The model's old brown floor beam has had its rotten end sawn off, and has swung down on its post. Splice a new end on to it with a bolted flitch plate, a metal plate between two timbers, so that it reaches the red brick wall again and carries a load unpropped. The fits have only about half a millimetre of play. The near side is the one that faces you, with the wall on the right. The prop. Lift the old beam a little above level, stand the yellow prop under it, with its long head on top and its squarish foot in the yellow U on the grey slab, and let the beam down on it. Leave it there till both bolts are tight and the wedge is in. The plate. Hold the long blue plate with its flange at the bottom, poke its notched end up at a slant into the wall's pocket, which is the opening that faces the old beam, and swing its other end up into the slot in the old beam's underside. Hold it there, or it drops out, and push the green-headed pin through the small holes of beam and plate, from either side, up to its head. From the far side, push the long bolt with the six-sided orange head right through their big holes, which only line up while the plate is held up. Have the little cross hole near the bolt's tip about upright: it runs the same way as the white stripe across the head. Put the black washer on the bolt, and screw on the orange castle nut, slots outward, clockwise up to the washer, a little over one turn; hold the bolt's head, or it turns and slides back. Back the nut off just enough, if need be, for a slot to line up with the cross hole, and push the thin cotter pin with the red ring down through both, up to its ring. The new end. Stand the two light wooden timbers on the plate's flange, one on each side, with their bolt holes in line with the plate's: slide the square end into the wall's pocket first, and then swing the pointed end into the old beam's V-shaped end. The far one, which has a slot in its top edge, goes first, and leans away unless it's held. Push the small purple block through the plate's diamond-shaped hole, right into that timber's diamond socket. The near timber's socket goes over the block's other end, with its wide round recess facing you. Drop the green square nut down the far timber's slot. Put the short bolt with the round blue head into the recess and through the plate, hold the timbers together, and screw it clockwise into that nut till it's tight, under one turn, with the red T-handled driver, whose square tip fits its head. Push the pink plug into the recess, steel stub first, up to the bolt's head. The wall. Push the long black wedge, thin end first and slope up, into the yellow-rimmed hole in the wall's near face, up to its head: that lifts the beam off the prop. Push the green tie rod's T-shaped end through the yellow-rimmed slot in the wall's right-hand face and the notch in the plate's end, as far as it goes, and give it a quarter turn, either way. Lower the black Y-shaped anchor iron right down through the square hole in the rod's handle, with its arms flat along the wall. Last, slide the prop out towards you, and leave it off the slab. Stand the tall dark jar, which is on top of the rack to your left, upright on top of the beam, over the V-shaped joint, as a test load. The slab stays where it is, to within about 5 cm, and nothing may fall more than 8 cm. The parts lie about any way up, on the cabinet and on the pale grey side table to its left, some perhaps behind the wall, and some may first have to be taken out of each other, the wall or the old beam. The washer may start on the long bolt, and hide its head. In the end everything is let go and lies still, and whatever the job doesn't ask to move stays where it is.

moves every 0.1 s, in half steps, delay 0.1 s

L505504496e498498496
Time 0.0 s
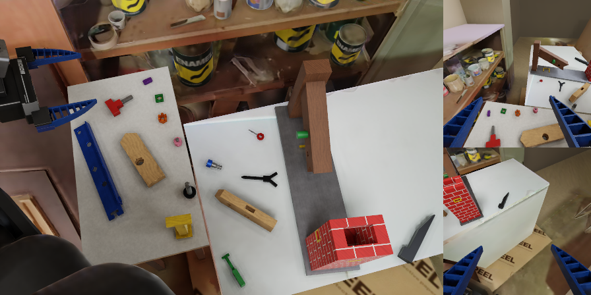C566 R588632201530560574593500462102e507594122 L442632346589524538539499408102e384643261

L516518488502506504500e493494490
L529536473503514507500e487486482
L542552458503518507500e482478471
L550566441503520505500e479470459
L553576424502522504500e478464453
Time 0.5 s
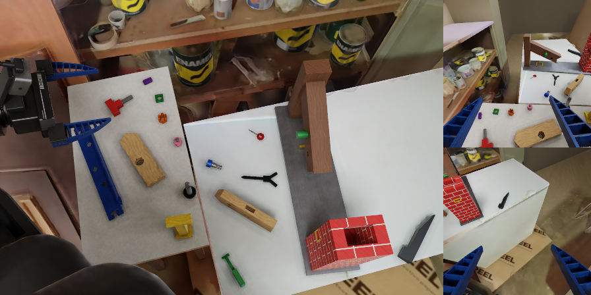C566 R588632201530560574593500462102e507594122 L450642338592527528528505404102e382638255

L552582409499522503500e478458449
L551580396496518502500e481452445
L546574387495514498500e482448442
L540566384494510496500e487444444
L535556386492504497500e490444447
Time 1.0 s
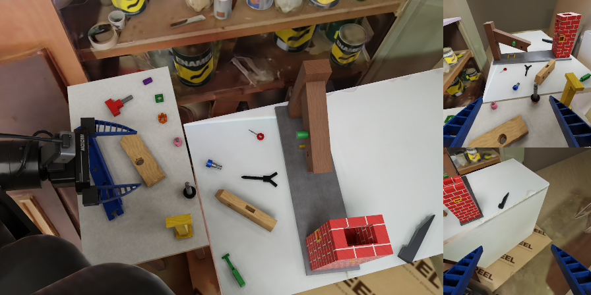C566 R588632201530560574593500462102e507594122 L463661312595527514513506401102e377627242

L529542393492500497500e493444452
L524530407492498497500e496450460
L519522423490498498500e500458467
L513514443493496499500e500468476
L507506468e501478484
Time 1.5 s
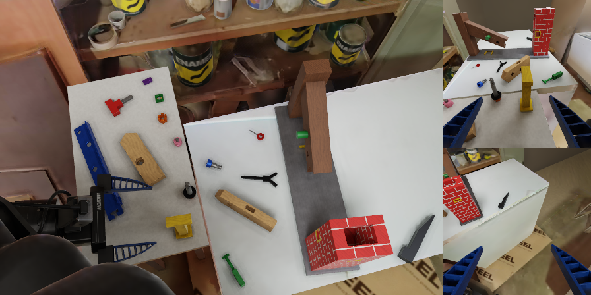C566 R588632201530560574593500462102e507594122 L469669291596526514515501401102e376616232

L502502486e499492494
hold
hold
hold
hold
L519514502500500500460
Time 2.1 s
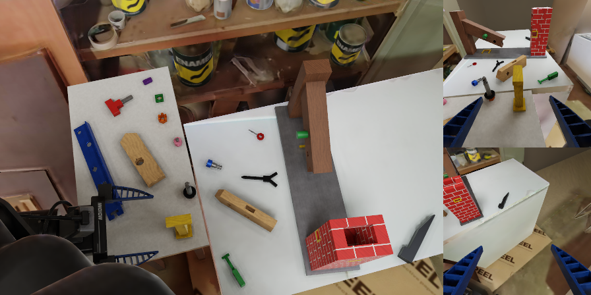C566 R588632201530560574593500462102e507594122 L469669289595526515515500401102e376616232

L538530506500500500460
L549536506499500498460
L551538505499500498464
L542528505499500498477
L533516504499500498491
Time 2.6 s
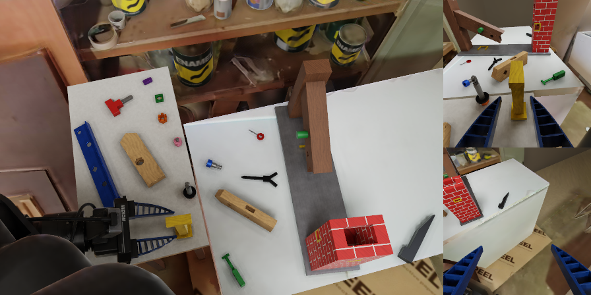C566 R588632201530560574593500462102e507594122 L480678290595526515516500401036e378623235

L524510504e499516521
L521506503e497512521
L512502501
L504500500
L500500500500500500465
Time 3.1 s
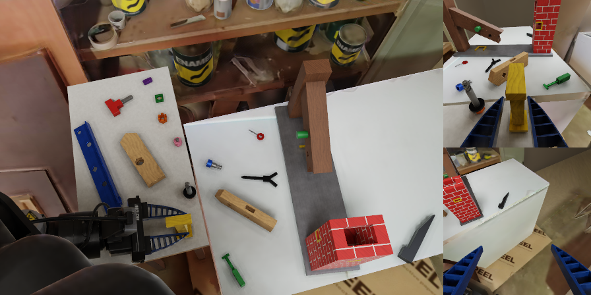C566 R588632201530560574593500462102e507594122 L483680291595526515516499401035e378627239

L500500500500500500465
L500500500500500500480
L500500500500500500483
L500500500500500500483
L500500500500500500483
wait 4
R492488526508500507500
R485474552514500516500
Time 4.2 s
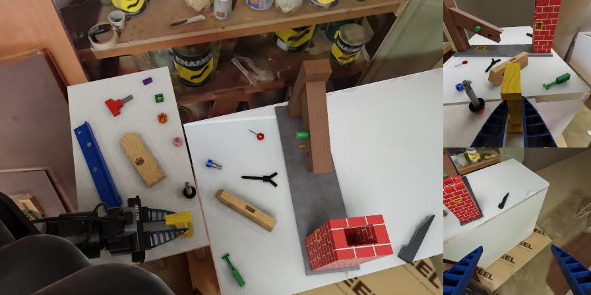C566 R587631203529559575592503462102e510593122 L483680291595526515516499401018e378627239

R473460583521498521500
R469450603525496526500
R463460615524490528500
R463474619521486530500
R460494621514480529500
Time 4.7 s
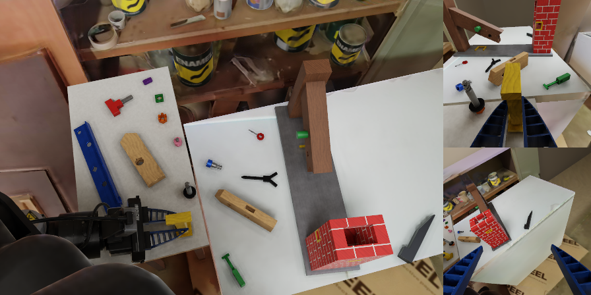C566 R580621229512547587589534469102e525589124 L483680291595526515516500401018e378627239

R458506622510476526500
R460518621502472523500
R462524620498470519500
R462530617492468511464 L503476501
R462534607487468506464 L504450503
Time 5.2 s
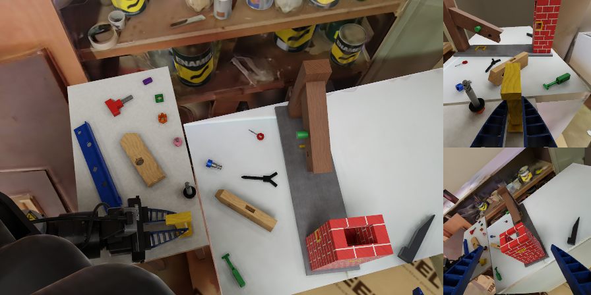C566 R569625261481545587585552492089e553579140 L484678291595526515516499401018e377626240

R482524564488480499478 L504464503
R495526546485488492495 L525466524
R490524549490488494500 L525476524
R480546574481482489500 L540456530505506497490e473504592
R472562595476478482500 L564456556e467498693
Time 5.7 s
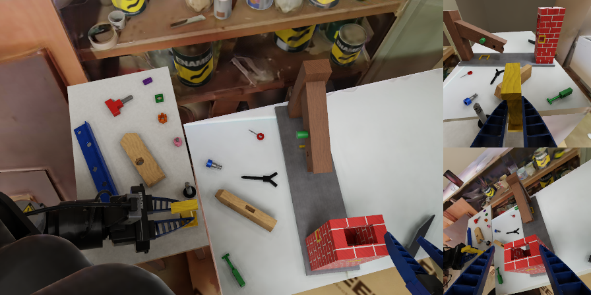C566 R564630279470554579588548501067e566557171 L488670297595527515517498401018e375623257

R464566606475474476500 L589446571505506497490
R466574600477480471500 L599462573506510499490e557442822
R468578597479486466500 L602482585505508502490e596460745
R469586588481490465500 L603498597508506503490e603494653
R472590586484492461500 L602502589507506501490
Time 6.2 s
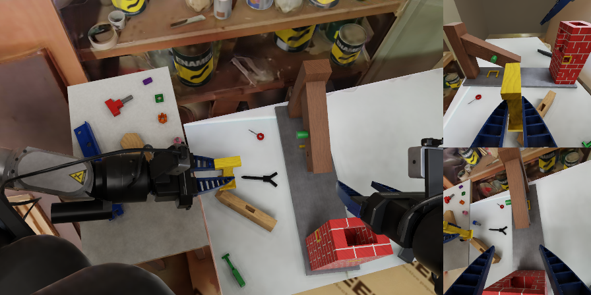C566 R557649305478576562597523507067e564551210 L511664317596527512513500401018e383619308

R474588576486492465500 L598512582
R481580567491492471500 L596520581502504499490
R491548537491498482500 L557512546
R493544541497500488500e528568518 L549524543
R489554552499500489500e542596513 L562554552500502500490
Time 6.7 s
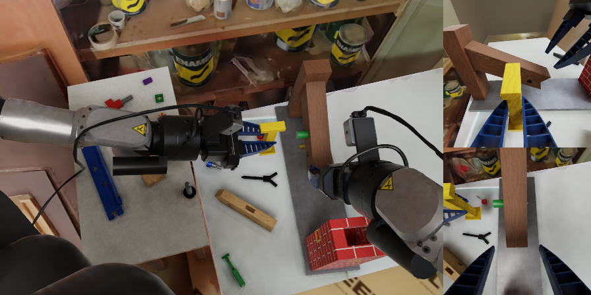C566 R553664316490584553599505511067e557558231 L530669333596527510510500401018e402626320

R493562556500502491500e549616510 L556546553
R502564561503504492500e551636505 L541530540502500499490
R511546552506508495500e540608501 L521514521
R515526537505510497500e525572497 L509500509
R505510515503506501500e510532498 L504496503
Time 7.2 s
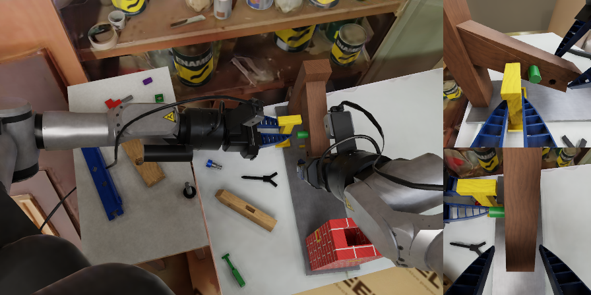C566 R552674323494585553599501510067e563573232 L539677341596527509510501400018e412635318

R498502505 L503496501
hold
hold
hold
hold
hold
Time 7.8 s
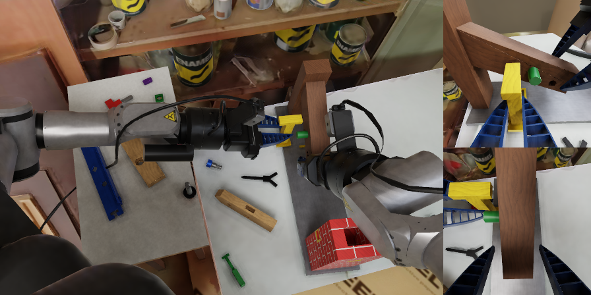C566 R552674324494584554600501510067e564576232 L539677341596527509509501400018e412635318

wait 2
R501500497
hold
R501498497500500500460
R502498499500500500460e506506493
R502498499500500500460e506506495
R499500498501500502461
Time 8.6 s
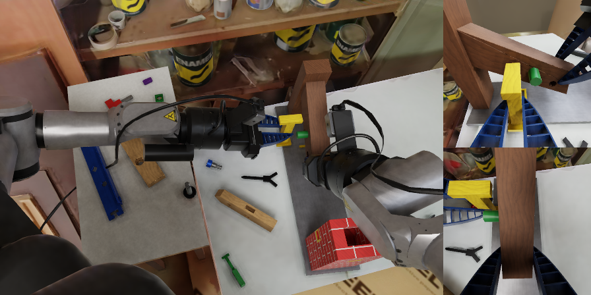C566 R552674324494584554600501510040e565576231 L539677341596527509510501400018e412635318

R499500498501500502461
R499500498500500500461
R501482493
R500464487503500501490
R500454487
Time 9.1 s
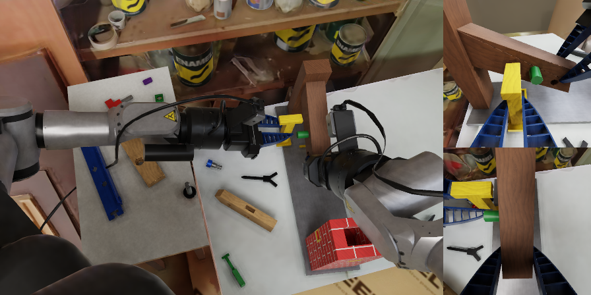C566 R552671323494584554600501510040e566575229 L539677341596527509510501400018e412635318

R501454488504500500490
R501452493
R500450496505500502490e513486472
R499448498e513490472
R498450501505500502490
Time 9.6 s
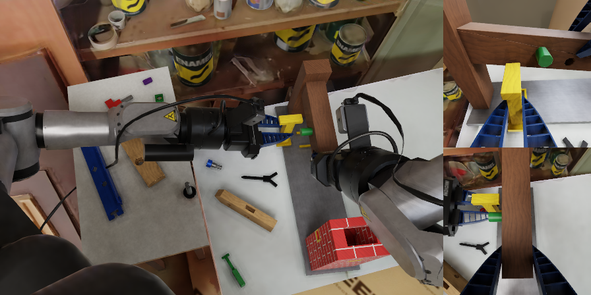C566 R553659321493582557599501510040e568569224 L539677341596527509510501400018e412635318

R500454504
R498456505504500500490
R498472505
R499486503
R499492503
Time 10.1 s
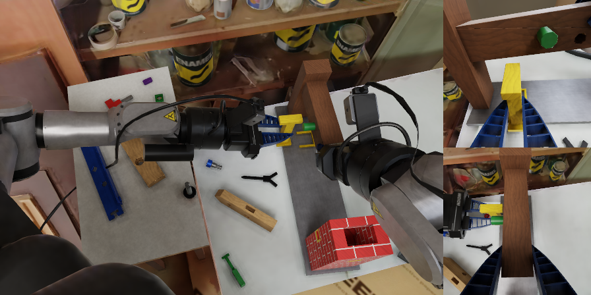C566 R553653321493581559599501510040e569567221 L539677341596527509510501400018e412635318

R499492503
R499492503
R499492503
R499492503
R498494501
R498496501
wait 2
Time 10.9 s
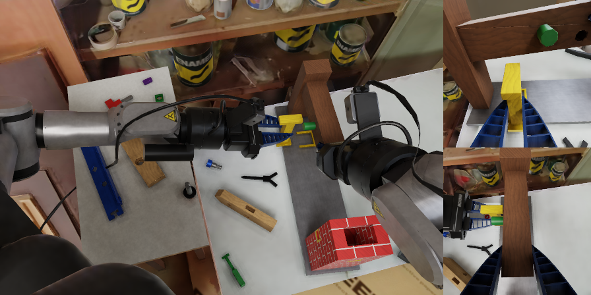C566 R553652321493580559600501510040e569567221 L540677341596527509509501400018e412634319

hold
L503500501
L506500499501500502490
L507502501
L508500498499502503490
L507502501
L508500503
L507502501499500503490
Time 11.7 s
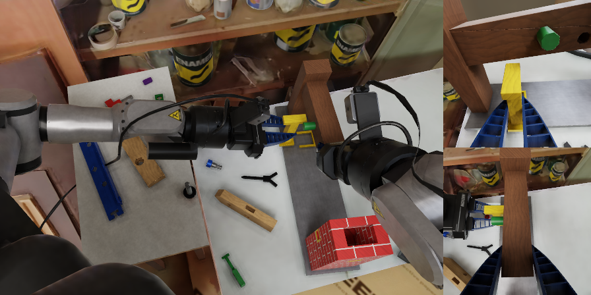C566 R553652321493580559600501510040e569567221 L541677342595528509509502400018e414632321

L508502498
L509500500501500502490
L506502499
L504500500
L504502503
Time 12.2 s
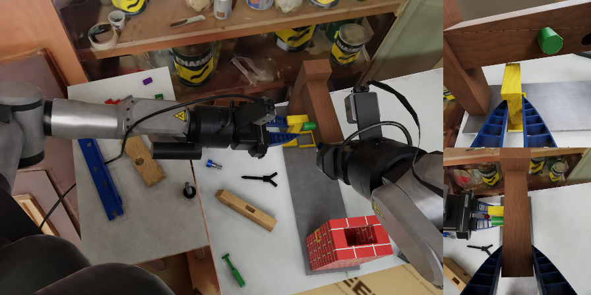C566 R553652321493580559600501510040e569567221 L543677341595530509509502400018e416631323

L504502503
L504500500
L504500498
L504502500
L504502500
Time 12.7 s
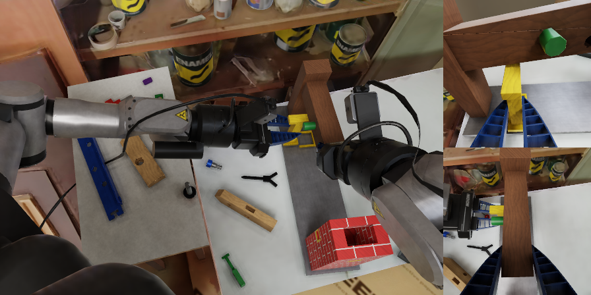C566 R553652321493580559600501510040e569567220 L544677342595530509509502400018e417631323

L506500499
L508502498
L509502500
L500500500
L500500500
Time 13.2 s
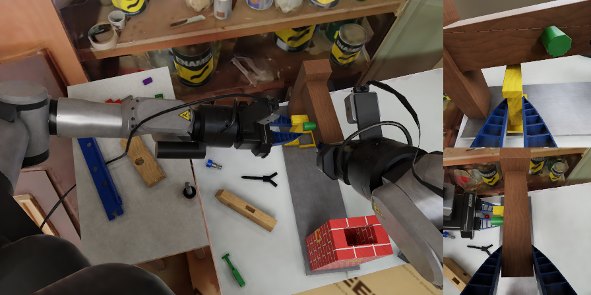C566 R553652321493580559600501510040e569567220 L545677342595530509509502400018e418631323

hold
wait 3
L499500498
L498500496499500503490
hold
hold
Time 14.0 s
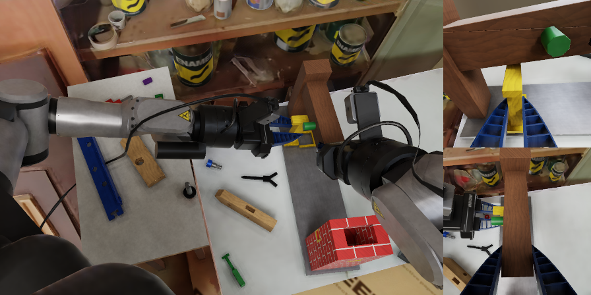C566 R553652321493580559600501510040e569567220 L545677342595531509509502400018e418630324

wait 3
L500498504
L500496504
L504498505
L505500502
L506502499
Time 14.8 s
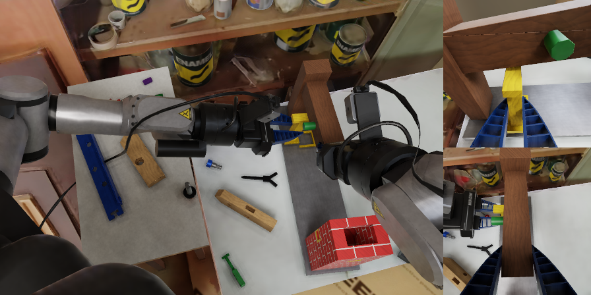C566 R553652321493580559600501510040e569567220 L545677343595531509509502400018e419629324

L510500498
L500500500
L500500500
hold
hold
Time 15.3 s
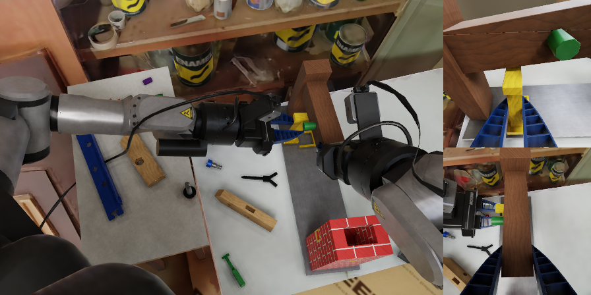C566 R553652321493580559600501510040e569567220 L546677343595531509509501400018e419630324

hold
L498500496
L497500493
L497500495
L497504499
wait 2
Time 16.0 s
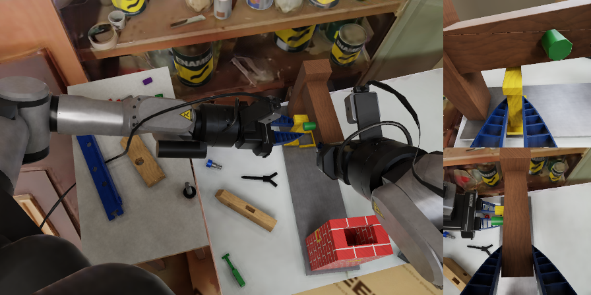C566 R553652321493580559600501510040e569567220 L545677342595531509509501400018e419630324

hold
L497502504
L497500504
L501500502
L504500500
L507500501
L510500498
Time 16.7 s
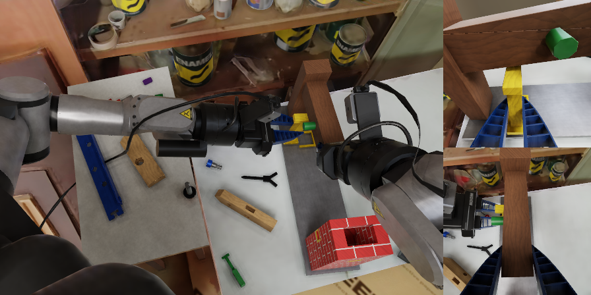C566 R553652321493580559600501510040e569567220 L546677343595531509509502400018e419630324

L510500498
L500500500
L500500500
hold
hold
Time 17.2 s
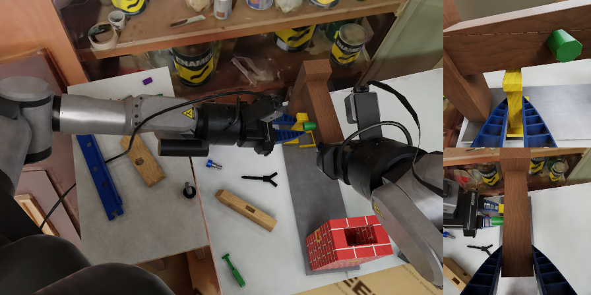C566 R553652321493580559600501510040e569567220 L547677343595531509509502400018e420630324

hold
hold
L498500496
L497500493
L497500495
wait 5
L498500501
L497500504499498498490
L501500502e498512492
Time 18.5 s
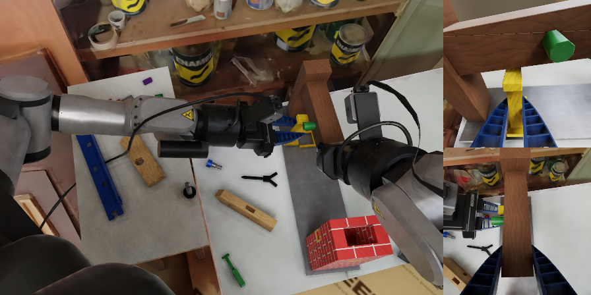C566 R553652321493580559600501510040e569567220 L546677342595530509510501400018e420630324

L504502500
L507500501
L509500500
L511500499
L511500499
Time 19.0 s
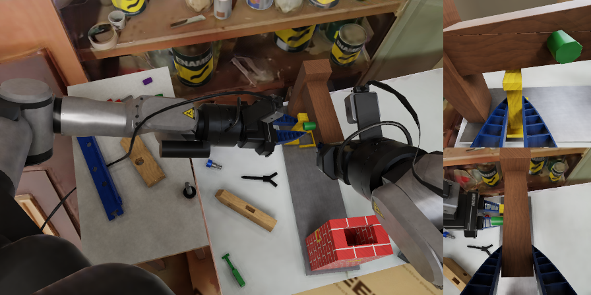C566 R553652321493580559600501510040e569567220 L547677343595530510510501400018e420630324

L508500498
L509500500
L511500499
L500500500
L500500500
